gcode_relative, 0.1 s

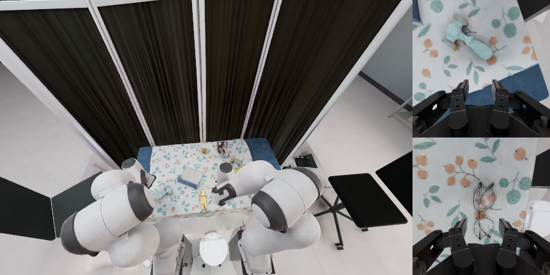R 300 -91 73, 0 0 -100, -99 -12 0, 54. L 320 409 116, -1 0 -100, -92 40 0, 40. Camera -95 15 1133, 64 -1 -77, -3 -100 -2

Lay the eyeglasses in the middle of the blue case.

T1 G91 G1 X0.9 Y0.3 Z-7.3
